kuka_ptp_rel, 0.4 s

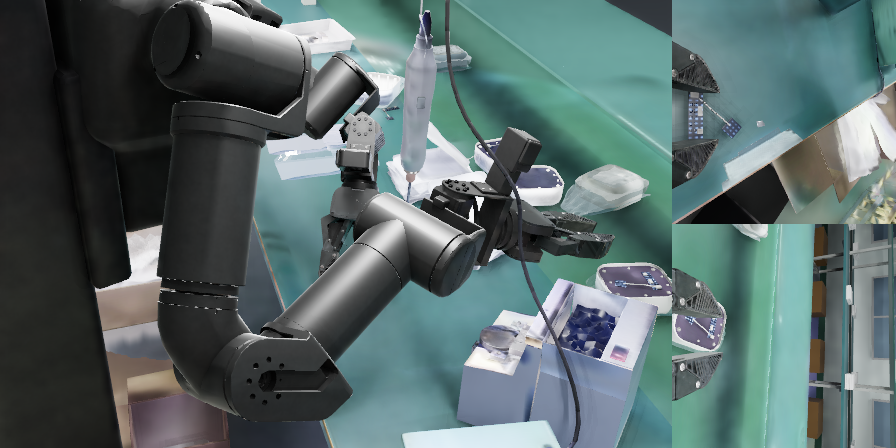R joints 22 -22 -7 -136 -34 34 -29, 477 -338 155, 93 -20 -30, -21 -98 0, 34. L joints -64 26 -96 -103 20 19 -54, 225 -115 29, -47 -50 -73, -73 68 1, 45. Camera -357 -933 754, 48 71 -51, 83 -56 0

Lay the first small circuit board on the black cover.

R: GRIP(33.6)
L: PTP_REL {A1 -0.19, A2 0.23, A3 0.12, A4 -0.09, A5 0.20, A6 0.09, A7 0.09}
L: GRIP(31.8)
